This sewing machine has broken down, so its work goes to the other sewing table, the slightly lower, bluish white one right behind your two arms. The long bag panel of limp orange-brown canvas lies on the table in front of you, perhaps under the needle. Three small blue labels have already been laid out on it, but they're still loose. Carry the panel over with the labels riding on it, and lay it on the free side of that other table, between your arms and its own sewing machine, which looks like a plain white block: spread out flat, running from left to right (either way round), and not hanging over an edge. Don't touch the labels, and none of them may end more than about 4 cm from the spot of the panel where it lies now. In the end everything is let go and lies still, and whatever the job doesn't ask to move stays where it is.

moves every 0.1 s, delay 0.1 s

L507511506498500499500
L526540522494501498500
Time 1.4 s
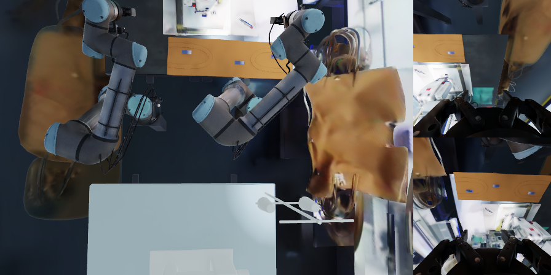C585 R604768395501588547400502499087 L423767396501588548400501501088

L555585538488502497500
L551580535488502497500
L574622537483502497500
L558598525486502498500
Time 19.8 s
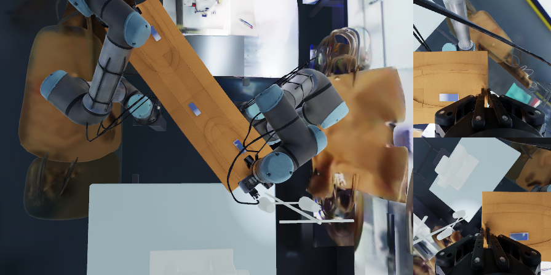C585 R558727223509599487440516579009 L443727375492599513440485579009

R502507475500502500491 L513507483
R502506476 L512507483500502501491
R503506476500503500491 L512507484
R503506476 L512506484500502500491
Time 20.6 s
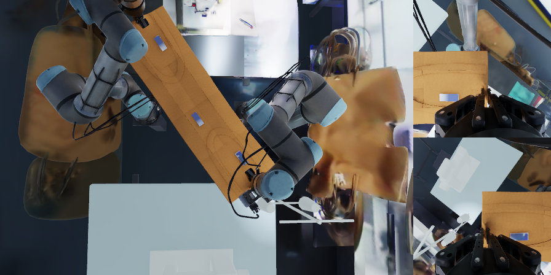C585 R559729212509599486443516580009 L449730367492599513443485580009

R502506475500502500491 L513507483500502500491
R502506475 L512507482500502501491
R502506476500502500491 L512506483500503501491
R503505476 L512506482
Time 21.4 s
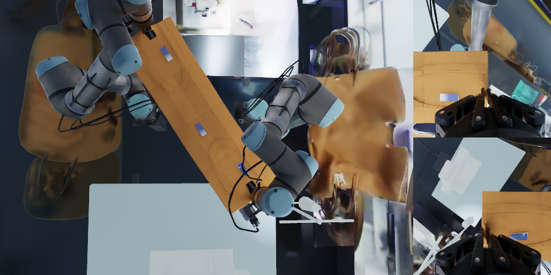C585 R560732200509599486445517582009 L455732359492599514445484582009

R504505476500502501491 L512506482
R504505475 L512506481
R503505476500502501491 L512506481500502500491
R504505476 L511506481
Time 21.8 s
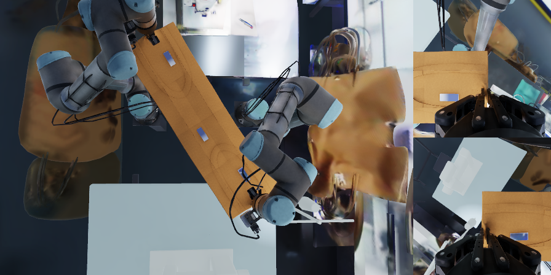C585 R561734194508599486446516583009 L459734354493599514446484583009

R504505476 L511506481
R505504476500502500491 L511506481
R505504476 L511506480
R505504475 L511506480500501501491
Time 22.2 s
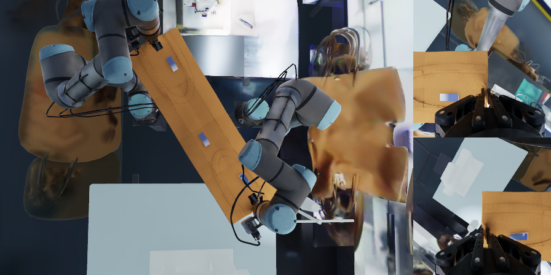C585 R562735189508599486447516583009 L461735350493599514447484584009

R505504475 L511505480
R505505475 L511505480500502501491
R505505476500501500491 L511505480
R505505476 L511505480
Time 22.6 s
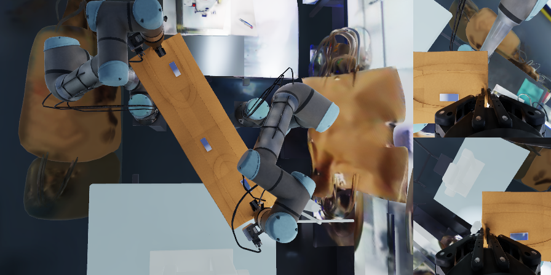C585 R564736183508599486448516584009 L464736345493599514448484584009

R506504476 L510506480
R506504476 L510506479
R506504476500501501491 L510506479
R507504476 L510505479
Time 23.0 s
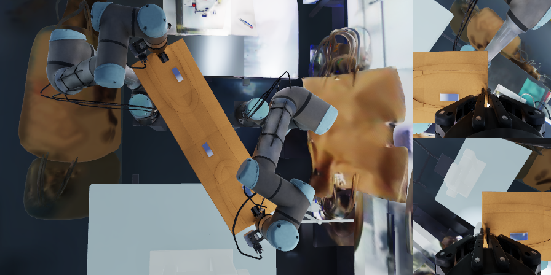C585 R565737177508599486449516584009 L467737340493599514449484585009

R507504476 L510505479500501500491
R507504476 L510505479
R507504476500501500491 L510505479
R507504476 L509505479
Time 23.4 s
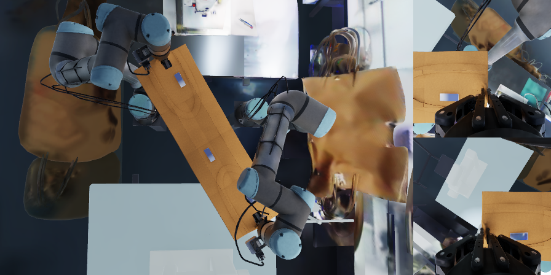C585 R567738171508599486449516585009 L470738334493599514449484585009

R507504477 L508505478
R507504477 L508505478
R508504477 L508505478
R508504476 L508506477
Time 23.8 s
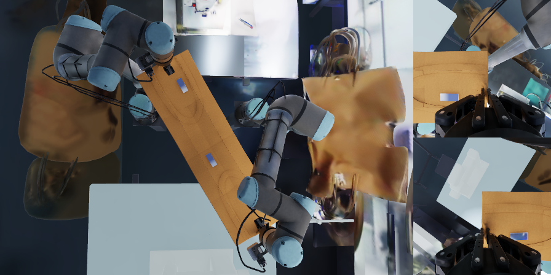C585 R568739166508599486450516585009 L472739330493599514450484585009

R508504476 L507506477
R508505476 L507506477
R508505477 L507505478
R508505477 L506505478
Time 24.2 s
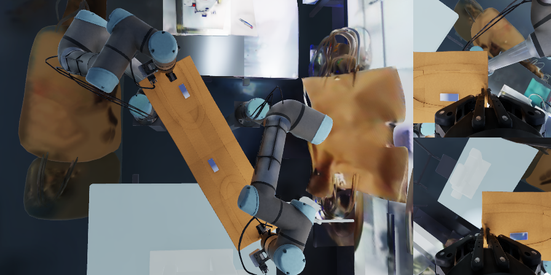C585 R570740160508599486450516585009 L474740324493599514450484585009

R508504478 L505505477
R508504478 L504505477
R508504478 L503506477
R509505478 L503506477
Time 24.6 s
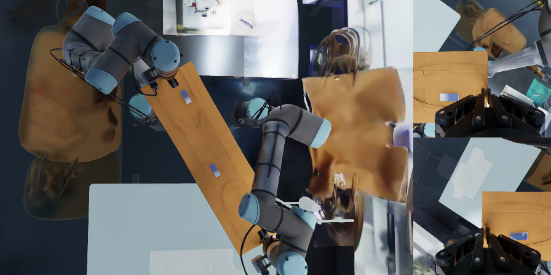C585 R572741155508599486450516585009 L476741319493599514450484585009

R509505478500499501491 L503506476500499500491
R509505479 L503506476
R509505479 L503506476
R508505480 L501506476500498500491
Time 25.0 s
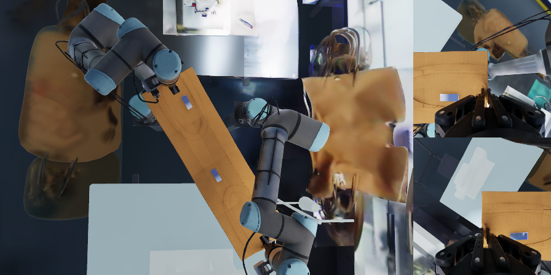C585 R575742150508599486449516585009 L477742313493599514449485585009

R508505481500498500491 L499506477
R508505482 L498506477
R508505482 L497506477500498501491
R509505483500498500491 L497506476
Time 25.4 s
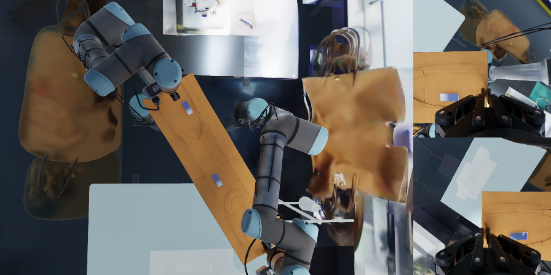C585 R577743145508599486448516584009 L477744307493599514448485584009

R509505483 L496506476500498501491
R509506483500498500491 L496506476
R509506483 L496506477500498500491
R508506484500497500491 L494506477500497500491
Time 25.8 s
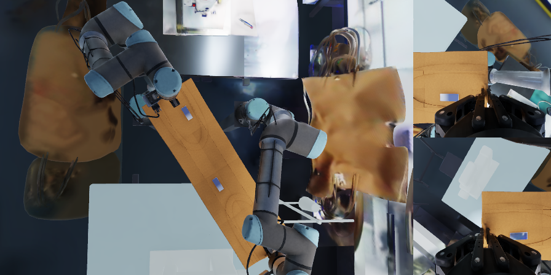C585 R579745141508599487447516583009 L476745301492599514447484583009

R507506486 L493506478
R506505487500497500491 L491506478
R506505488499497500491 L491506478500497500491
R506505488499497500491 L490506478
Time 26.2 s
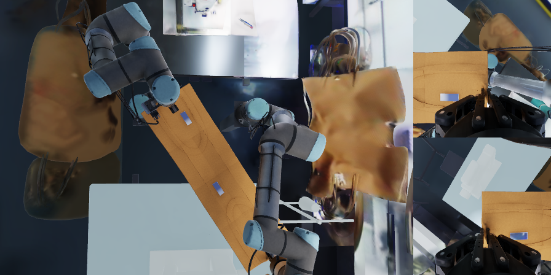C585 R580746138509599487445516582009 L475746296492599513445485582009

R506506488500497500491 L490507478500497500491
R506506487500497500491 L490507478500497500491
R506506488500497500491 L490507479500497500491
R505506489500497500491 L489506479500497500491
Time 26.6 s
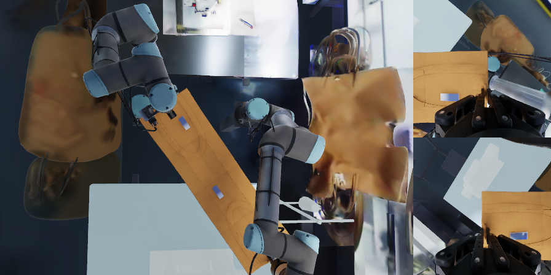C585 R582747135509599487443516581009 L472747290492599513443485581009

R504506490500497500491 L487506480500497500491
R503505491500497500491 L486506480500497500491
R502505491500497500491 L485506481500497501491
R502505491500497500491 L485506481500497501491
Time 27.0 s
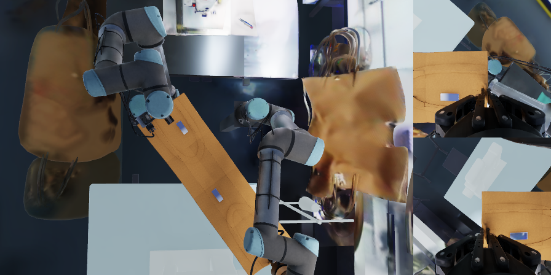C585 R583749133509599487441516579009 L469749285492599513441485579009

R501506492500497500491 L485506481500497501491
R501506492500497500491 L485506481500497500491
R501506492500497500491 L486506481
R500505492499497500491 L485506482501497500491
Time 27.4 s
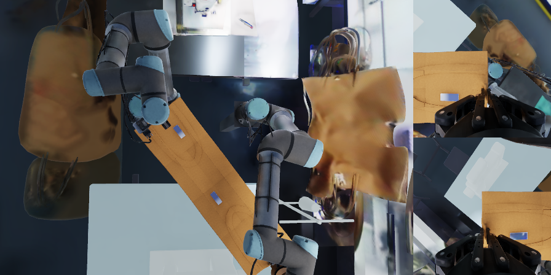C585 R583750131510599487439516578009 L466750281491599512439485578009

R499505492499497500491 L484506482
R497505493499497500491 L483506483501497500491
R496505493 L482507484
R495506493500497500491 L482507484500497500491
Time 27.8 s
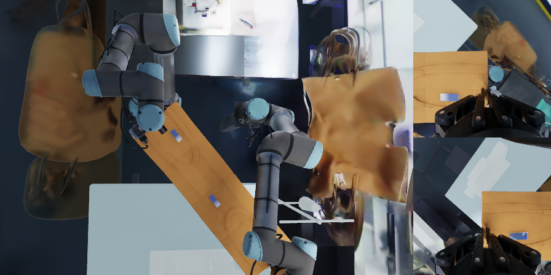C585 R583751129510599487437516576009 L462751276491599512437485576009

R495506493 L482507484
R495506493500497501491 L482506484
R495506494 L482506484500497501491
R494506494 L482506485
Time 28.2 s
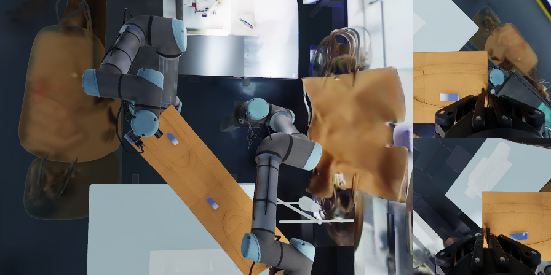C585 R582752128510599487436516575009 L458753272491599512436485575009

R492506495500498500491 L481506485
R491506495 L481507486500498500491
R491506495500497500491 L480507486500498500491
R491506495 L480507486
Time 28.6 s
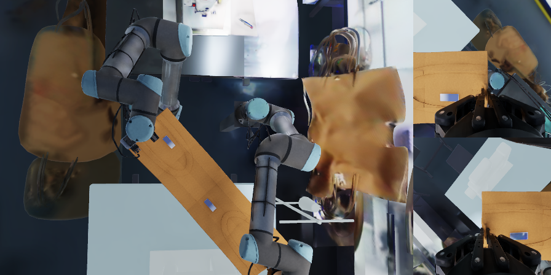C585 R581754127510599488434516574009 L454754268490599512434485574009

R491506495 L480507486500497500491
R491506495500497500491 L480507486
R491506495 L480507486
R491507495 L481508487501497500491
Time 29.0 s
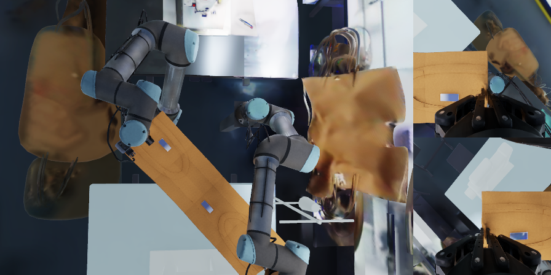C585 R579755126511599488433516572009 L449755265490599511433485573009

R491508496500498500491 L481509487
R491508496500498500491 L481509487
R491510496500497500491 L480510487500498500491
R491510497 L480510487500498500491
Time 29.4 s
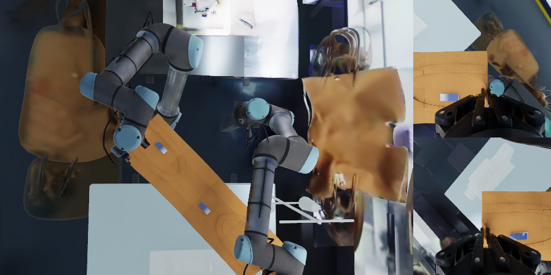C585 R577757125511599488432516571009 L445757262490599512431485571009

R491510497 L480510487500497500491
R491510497500498500491 L480510487
R491510497 L481510487
R491510497500497500491 L481510487501498500491
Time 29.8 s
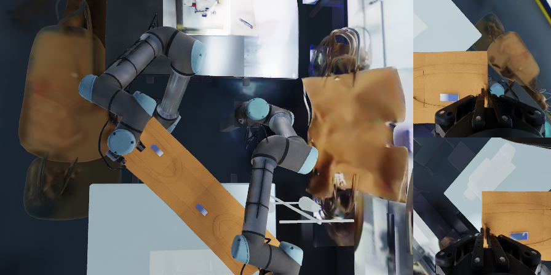C585 R575759124511599489430516570009 L440759258490599511430485570009

R492511498 L481511487501498500491
R493511499 L482512487501497500491
R493512499500497500491 L482513487
R494511499 L482513487500497500491
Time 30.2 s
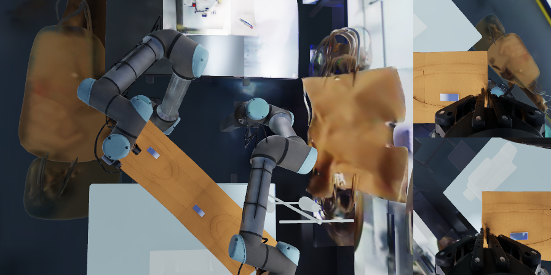C585 R573762124512599489429516568009 L435762255490599511429485568009

R494510500499497500491 L482513487
R494511500 L482513487500497500491
R494511500499497500491 L482513487
R494511500 L483513487500497500491
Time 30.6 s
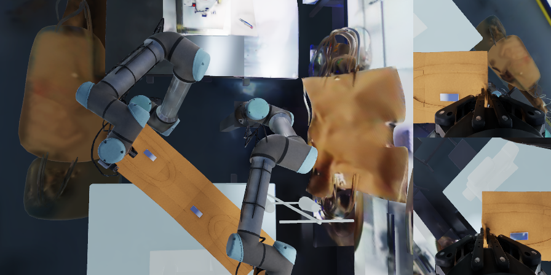C585 R572765124512599489427516567009 L431764252489599511427485567009

R495511500500497501491 L483514487
R495512501 L483514488500497500491
R495512501500497501491 L484515488
R495512502 L484515488501497500491
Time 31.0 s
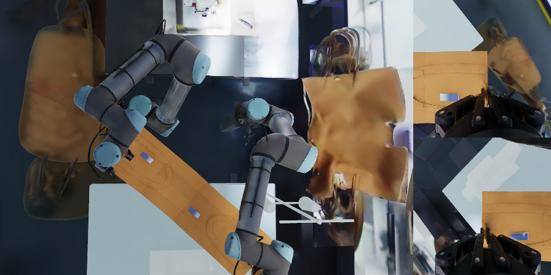C585 R571768123512599489426516565009 L427767249489599510426485565009

R495512502499497500491 L484515487
R495513502499497500491 L484515487501497500491
R495513502499497500491 L484515487
R496513502500497500491 L484515487500497500491
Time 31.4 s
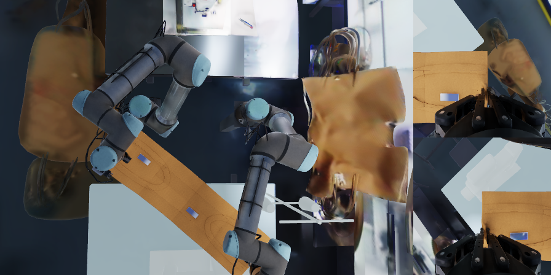C585 R570771124512599490424516563009 L423771246489599510424485563009

R496513502 L484515487500497500491
R496513502500497500491 L484516487500497500491
R496513503500497500491 L484516487500497500491
R496513503500497500491 L484516487500497500491
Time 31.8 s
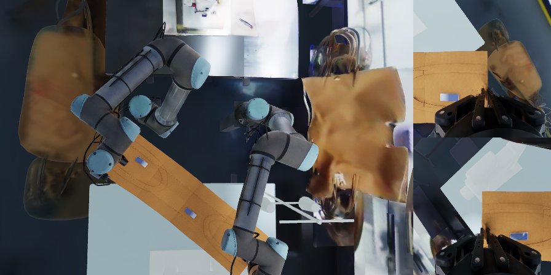C585 R569775124512599490423516562009 L420774243489599510423485562009

R496513503499497500491 L484516487500497500491
R496513503499497500491 L484516487501497500491
R496513503499497500491 L485516488501497500491
R496513503500497500491 L485516488501497500491
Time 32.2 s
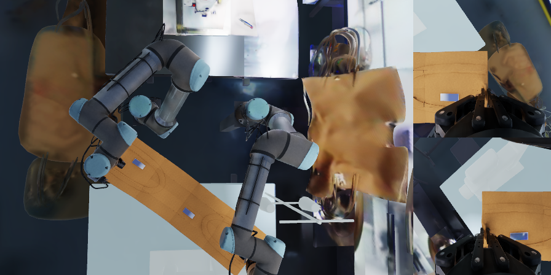C585 R568778125513599490421516560009 L416778239488599510421485560009

R496513504500497500491 L485516488500497500491
R496513504500497500491 L485516487500497500491
R497513504500497500491 L485516487500497500491
R497514504500497500491 L485516487500497500491
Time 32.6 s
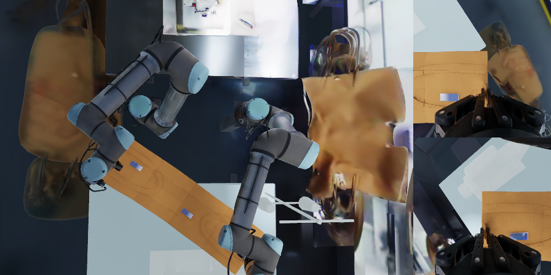C585 R567782126513599491420516557009 L412782236488599509419485557009

R497514504499497500491 L485516487500497500491
R496514504499497500491 L485516487500497500491
R496513504499497501491 L485516487500497500491
R496513504500497501491 L485516487501497500491
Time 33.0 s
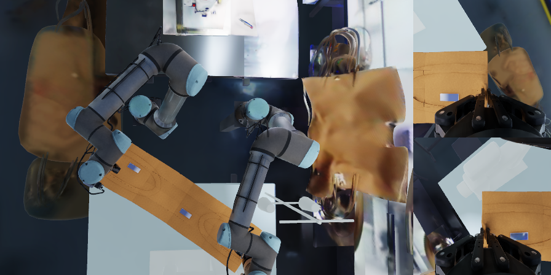C585 R566785127514599491418516555009 L409785233488599509418485555009

R496513504500497501491 L486516487501497500491
R496514505500497500491 L486516487501497500491
R496514505500497500491 L486516487500497500491
R496514505500497500491 L486516487500497500491
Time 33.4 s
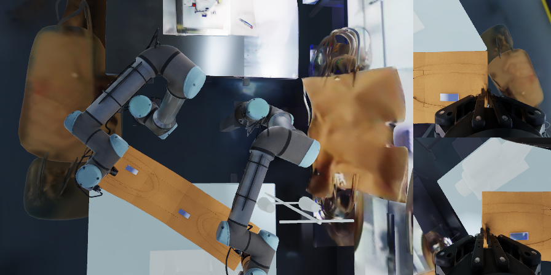C585 R566788127513599491417516553009 L405788230488599509417485553009

R497514504500497500491 L486516486500497500491
R497514504500496500491 L486516486500497500491
R497514504499497500491 L486516486500497500491
R497514504499497500491 L487517486500497500491
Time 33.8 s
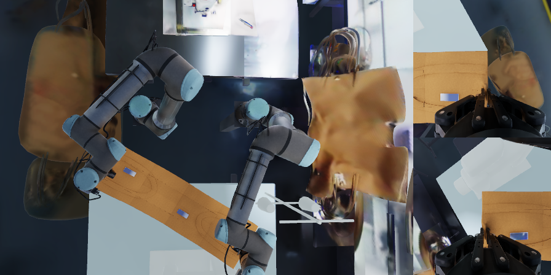C585 R565792128514599492416516551009 L402792226487599508415485551009

R497514503499497500491 L487517486500497500491
R497514503500497500491 L488517486501497500491
R497514503500497500491 L488517486501497500491
R497514503500497500491 L488517485501497500491
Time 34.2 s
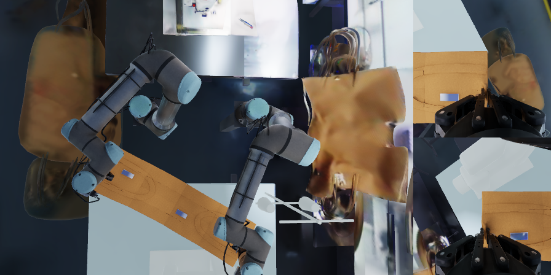C585 R564796129514599492414516549009 L398796222487599508414485549009

R497515503500497500491 L488517485500497500491
R497515503500497500491 L488517485500497500491
R497514503499497500491 L488516486500497500491
R497514502499497501491 L489516485500497500491
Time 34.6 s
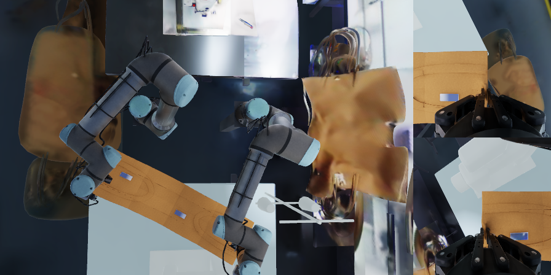C585 R564800130514599492413516547009 L395799219487599508413485547009

R497514502499497501491 L489516485500497500491
R497515502500497501491 L490517485500497500491
R497515502500497500491 L490517484500497500491
R497515502500497500491 L490517484501497500491
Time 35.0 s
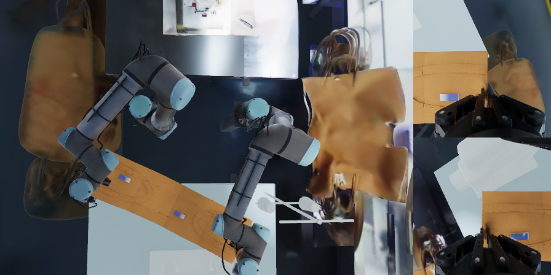C585 R563803130514599492412516544009 L393803216487599507412485545009

R497516502500497500491 L490517484501497500491
R497516502500497500491 L490517484501497500491
R497517501500497500491 L490517485500497500491
R498517501500497500491 L491517484500497500491
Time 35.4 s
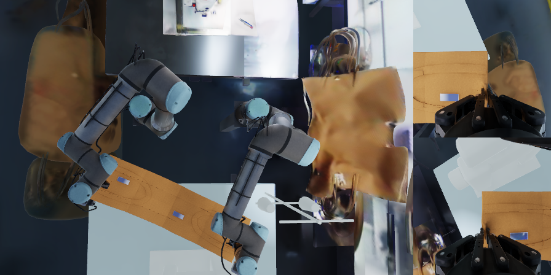C585 R563806131514599493411516542009 L390807212487599507411485542009

R498517501500497500491 L491517484500497500491
R498517501500497500491 L492517484500497500491
R498517501500497500491 L492517484500497500491
R498517502500497500491 L492517484500497500491
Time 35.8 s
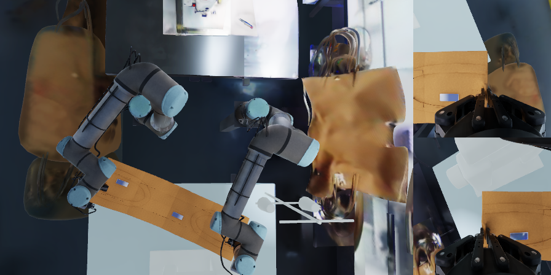C585 R562810131515599493410516540009 L388811208486599507410485540009

R498517502500497500491 L492517484500497500491
R498517502500497500491 L492517483500497500491
R498517501 L492517484501497500491
R499517502500497500491 L492517483501497500491
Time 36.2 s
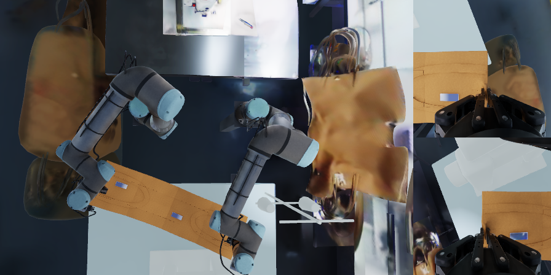C585 R562814131515599493409516537009 L386815203486599506409485538009

R499517502500497500491 L492516483500497500491
R499518502500497500491 L492516482500497500491
R499518502500497500491 L492516482500497500491
R499518502500497500491 L492516482500497500491
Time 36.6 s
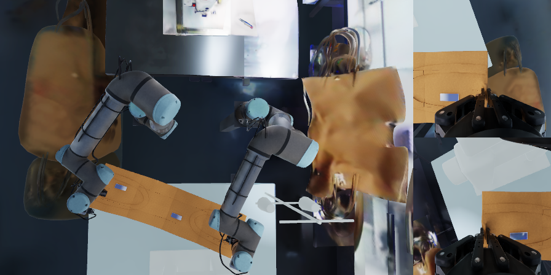C585 R562818132515599493408516535009 L384819200486599506408485536009

R499517502500497500491 L492516482500497500491
R499517503500497500491 L493515482500496500491
R499517503500497500491 L493515482500496500491
R499517503500496500491 L493515482500496500491
